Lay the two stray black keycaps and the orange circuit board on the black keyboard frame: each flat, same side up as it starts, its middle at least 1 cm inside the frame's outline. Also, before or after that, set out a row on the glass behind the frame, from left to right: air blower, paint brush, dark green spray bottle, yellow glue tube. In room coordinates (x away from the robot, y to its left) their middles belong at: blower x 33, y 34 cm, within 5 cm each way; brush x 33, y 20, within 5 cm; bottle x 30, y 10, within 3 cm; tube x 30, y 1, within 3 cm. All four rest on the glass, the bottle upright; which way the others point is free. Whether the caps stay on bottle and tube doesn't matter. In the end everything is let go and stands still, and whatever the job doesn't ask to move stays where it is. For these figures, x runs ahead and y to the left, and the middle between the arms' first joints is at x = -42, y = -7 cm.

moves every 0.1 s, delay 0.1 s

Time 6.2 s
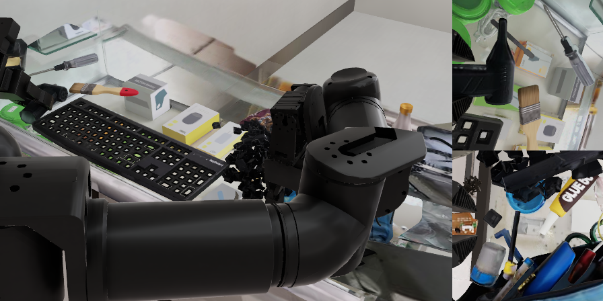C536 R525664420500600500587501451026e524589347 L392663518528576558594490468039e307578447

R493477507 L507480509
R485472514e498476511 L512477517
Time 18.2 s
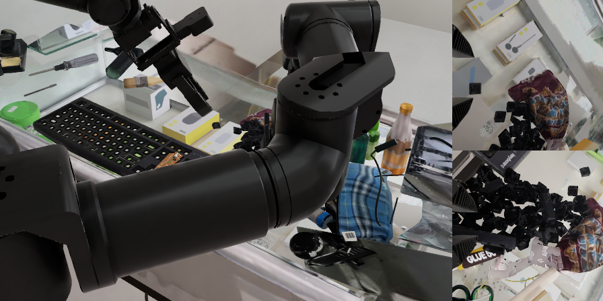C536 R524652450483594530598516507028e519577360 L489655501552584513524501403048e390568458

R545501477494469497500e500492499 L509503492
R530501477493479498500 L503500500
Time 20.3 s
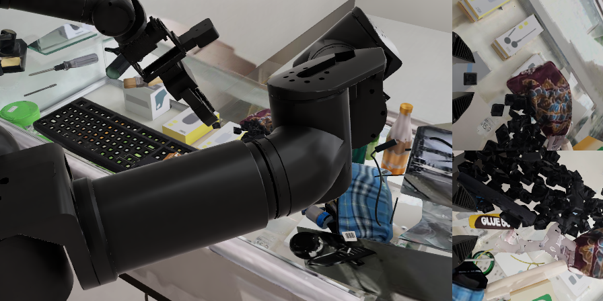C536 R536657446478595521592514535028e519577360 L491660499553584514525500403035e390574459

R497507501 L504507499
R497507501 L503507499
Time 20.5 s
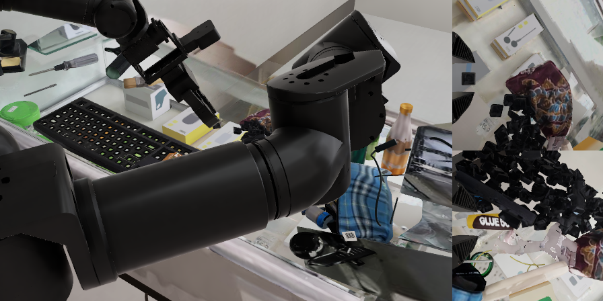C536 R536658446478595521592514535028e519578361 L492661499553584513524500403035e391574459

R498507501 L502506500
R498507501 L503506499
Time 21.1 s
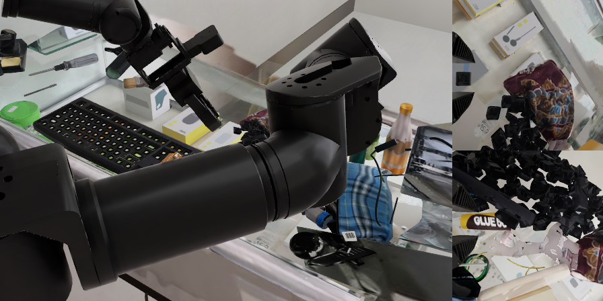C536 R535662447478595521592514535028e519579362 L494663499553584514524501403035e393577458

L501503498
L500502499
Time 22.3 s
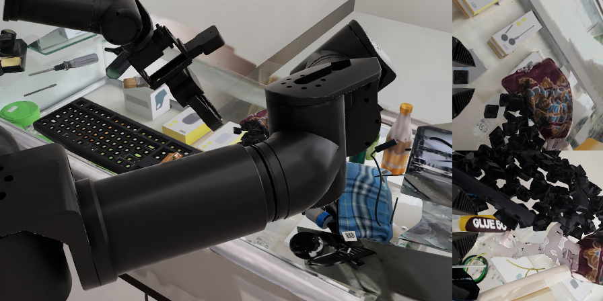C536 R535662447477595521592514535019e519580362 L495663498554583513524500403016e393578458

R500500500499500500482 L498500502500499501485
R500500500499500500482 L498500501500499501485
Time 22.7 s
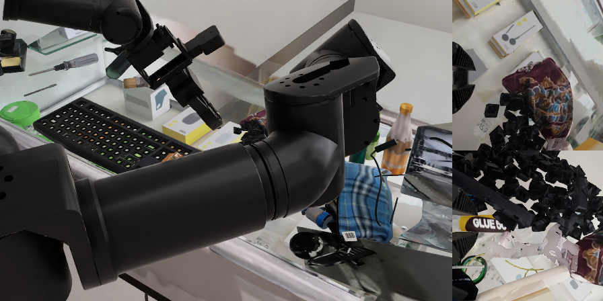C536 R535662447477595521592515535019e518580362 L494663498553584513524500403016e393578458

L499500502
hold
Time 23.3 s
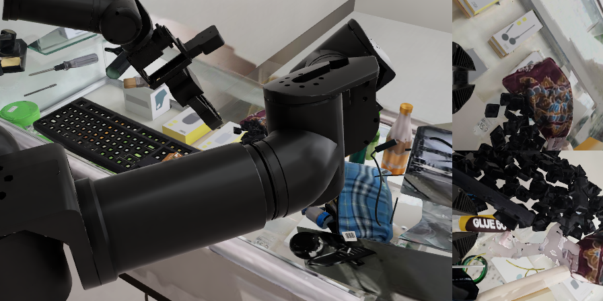C536 R535662447478595520593515534019e518580363 L494663498553584513524500403016e393578458

R501494502492511498490 L499487501
R503492503488516497490 L500481500
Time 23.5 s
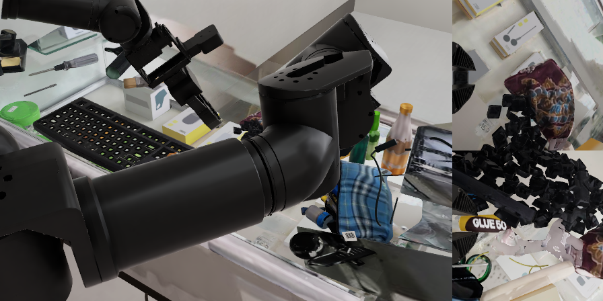C536 R536662446480597517595515528019e516579366 L493662499552584513524500403016e392577458

R502491504490514497490 L492478498
R504492503492512497490 L485479496
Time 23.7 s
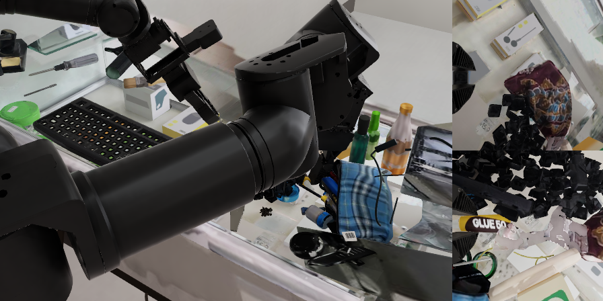C536 R535660447483598510597515516019e511578373 L492659499552584513524500403016e391575459

R504486501495507498490 L473482494
R500479503 L467483491
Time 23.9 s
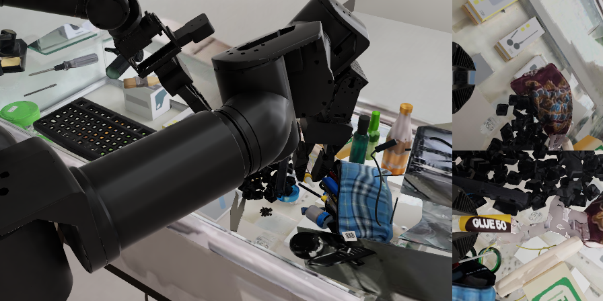C536 R536658447485599506599514508019e506578379 L487656498552584513525500403016e385572461

R493473514503504500490 L463486491
R482473526505507501490 L463488490e453496508
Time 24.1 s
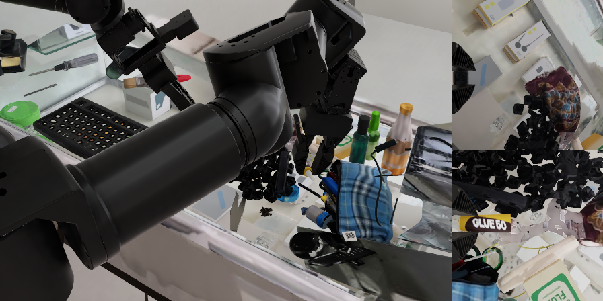C536 R536654448486599506599514506019e504576381 L479654497552584514525500403016e375570464

R468479542509513503490 L462491489e453499506
R463486550513519503490 L462492489
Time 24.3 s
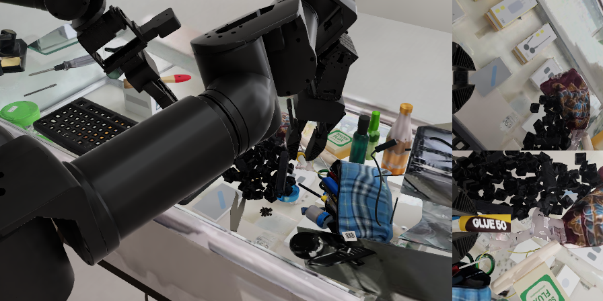C536 R532649454486598511599514500019e500575384 L470653495552584513525500403016e366569465

R458494552516523505490 L461494490
R457497551518524507490 L460496491
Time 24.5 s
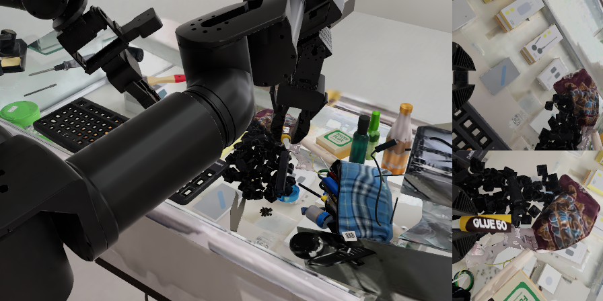C536 R525647464489597522598514487019e496575388 L462652493553584513525500403016e356569466

R455499554519528508490 L461500491
R450498561522534509490e525580474 L462501491
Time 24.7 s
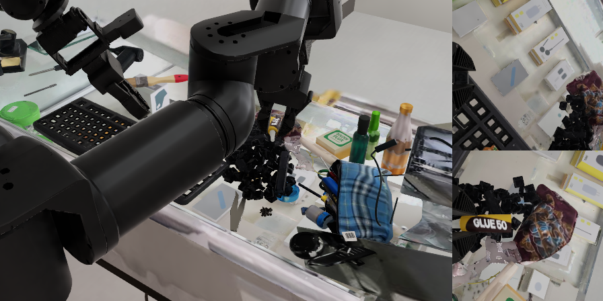C536 R520648471490595530596517479019e496577387 L453652492553584513524500403016e347570465

R446496570526540510490e514600473 L467504493
R447494573528547512490e500609475 L472506494
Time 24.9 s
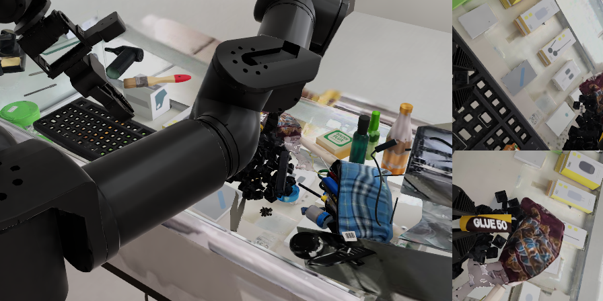C536 R512650480492592539595520475019e498584386 L445653490553584513524500403016e340571464

R452496569526551515490e484601482 L482509495
R454504560522550517490e466584493 L489510497
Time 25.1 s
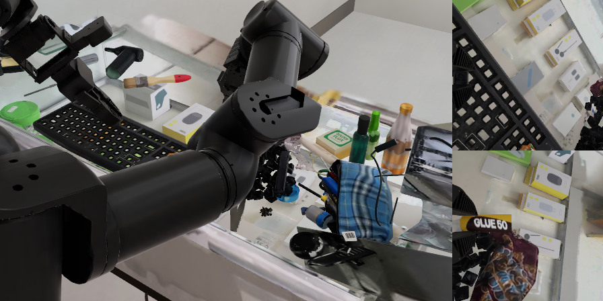C536 R504650494498584555589526463019e498597384 L440655489553584513524500403016e334572462

R453516546514534515490e459549507 L496509498
R456522539507517509490e466507518 L499508499
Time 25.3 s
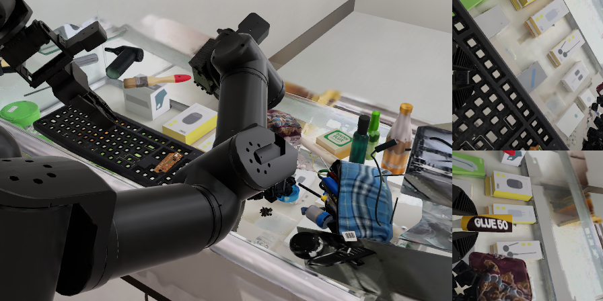C536 R497651506508575565572540444019e492609384 L438658489553584513524500403016e332573462

R476521523502505502490 L502505499
R497518511 L502504499
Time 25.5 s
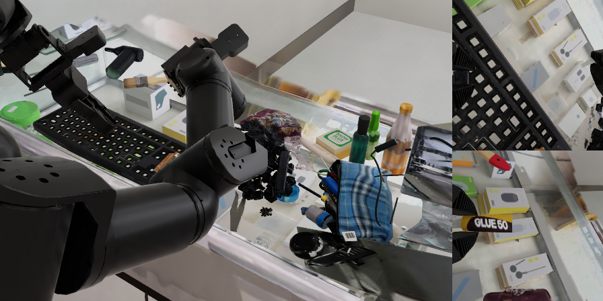C536 R487655513510573567564547440019e486611387 L437659489553584513524500403016e332574462

R502515504 L502501500
R505509501
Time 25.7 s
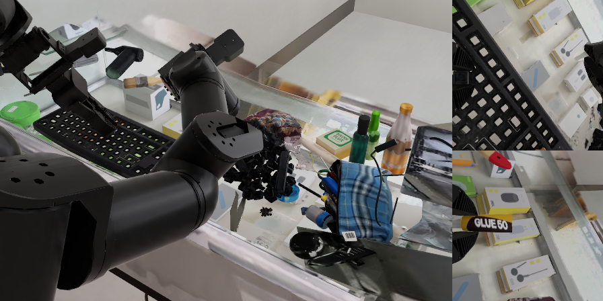C536 R486659515510573567564547439019e485608389 L437660489553584513524500403016e332574462

R502503500
hold
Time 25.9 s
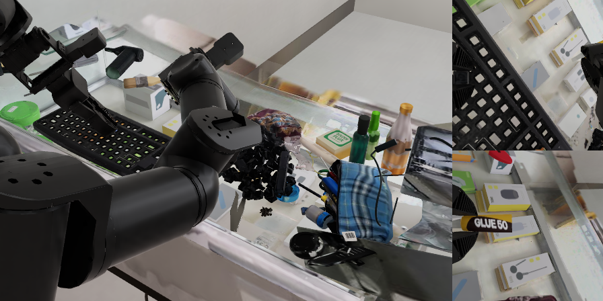C536 R487661515511573567565546439019e485607389 L438660489553584513524500403016e332574462

R502499500
hold
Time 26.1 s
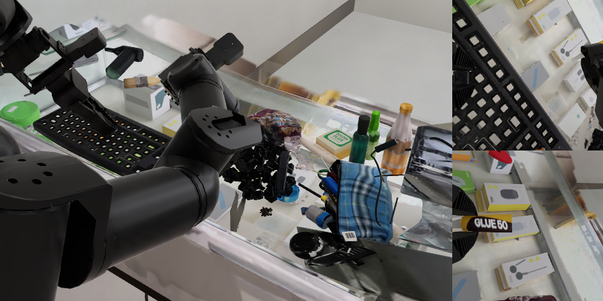C536 R487661515511573567565546439019e485607389 L438660489553584513524500403016e332574462

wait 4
R500499500500500500540 L500499500500500500540
R500499500500500500540 L500499500500500500540
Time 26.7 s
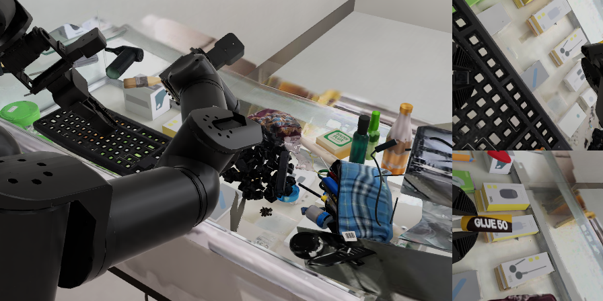C536 R487661515511573567564546439021e485607389 L438660489553584513524500403018e332574462

R500492497500500500535 L499496500500500500534
R500486494500500500517 L498492500500500500515
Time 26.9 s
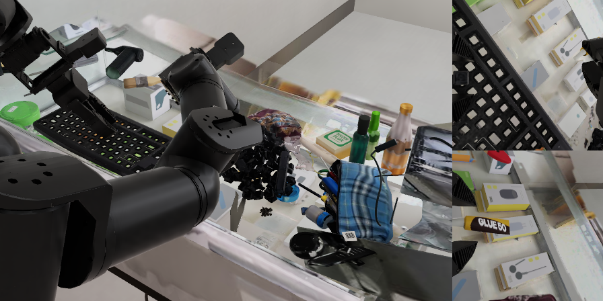C536 R487660514512573567565546439047e486607389 L438660489553584513524500403045e332574462

R511479482501501498505 L494483500500501499500
R521476470501501495500 L490476501500503497500
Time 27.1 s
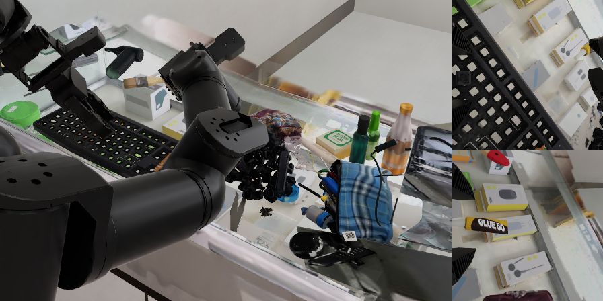C536 R488657512513573567565545438057e489608387 L437659488553584512524499403054e331574461

R535479461502502490500e543508462 L481470504502508494500
R539482457503502486500e540508458 L473468506502512492500
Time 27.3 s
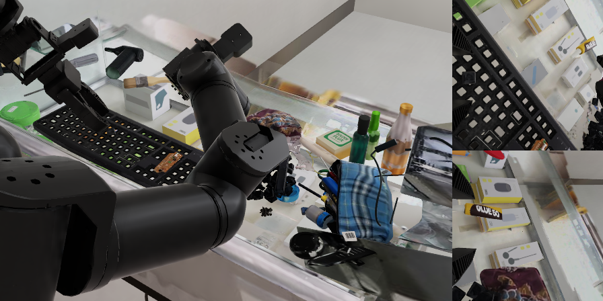C536 R495652505518572567566542437058e497610380 L434654488556583510519499402054e326573459

R542489454503502483500 L471471506501512492500
R543492455503502482500 L472475506501510492500
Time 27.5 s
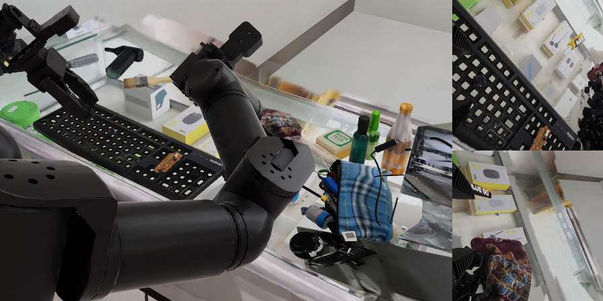C536 R505648496528568568569536437058e505611371 L428648489561579505509499400054e318575455

R545494455503503481500 L478480505501507494500
R545495455503504481500 L483484504501504496500
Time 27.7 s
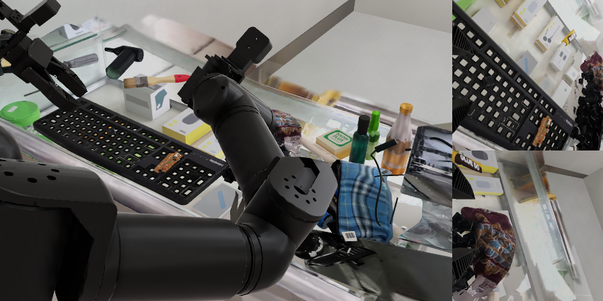C536 R515645486538561569572527436058e511612362 L422643490565576501502499400054e312577451

R545497456502503481500e515510455 L490488502501503498500
R547498457502503481500e511510455 L494492502
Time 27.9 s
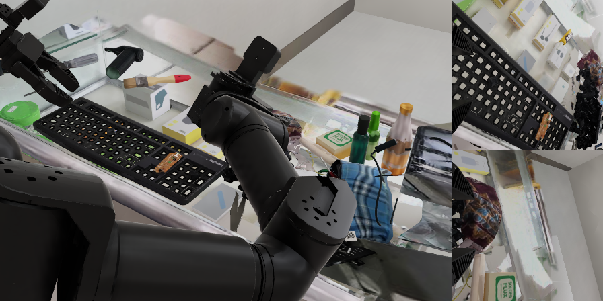C536 R525644477549553569573518434058e515613352 L419641491566575499499499400054e309578449

R549499457502504484500 L498495502
R549499459502503486500 L499497501
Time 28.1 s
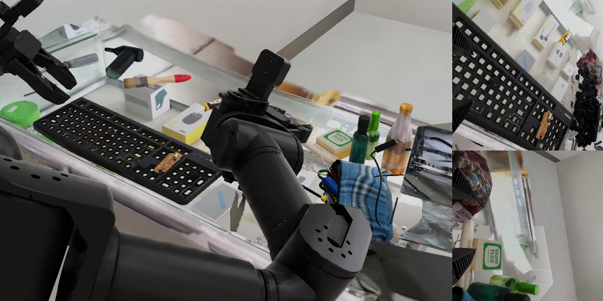C536 R535643468558545568573509432058e518614343 L418640491566575498498499400054e308579448

R543500467502502489500 L500498501
R536503473501502493500 L500498501
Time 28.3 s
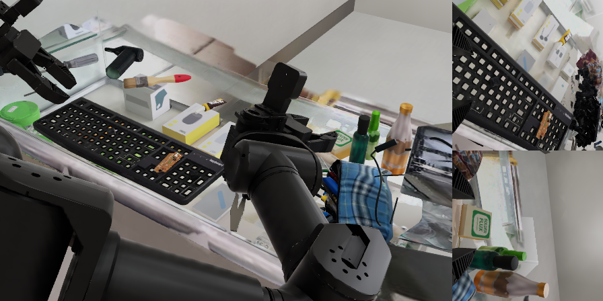C536 R546642460563538568572504431058e520613335 L418640491566575498499499400054e308579448

R523503483500500497500 L500498501
R516502491e500502489 L500498501
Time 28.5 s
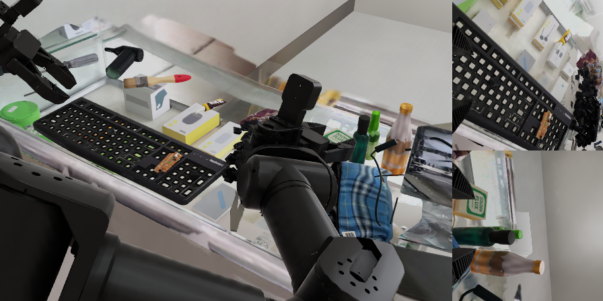C536 R552642455565535567571501430058e521612330 L418640491566575499499499400054e308579448

R507501497e498505496 L500498501
R503502498
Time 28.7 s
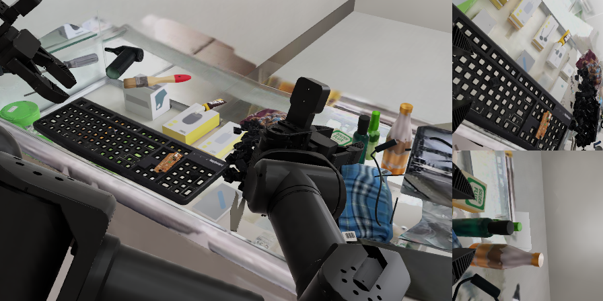C536 R555642454565534568572501430058e521612328 L418639491567575499499500400054e308579448

hold
hold
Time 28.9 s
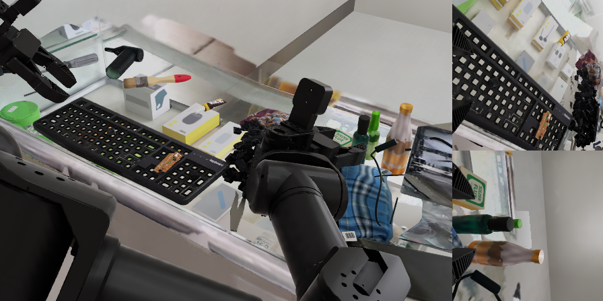C536 R556643454565535567572501430058e521613328 L418639491567575499499500400054e308579448

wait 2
R499500503500504500493
R499499505500508500493
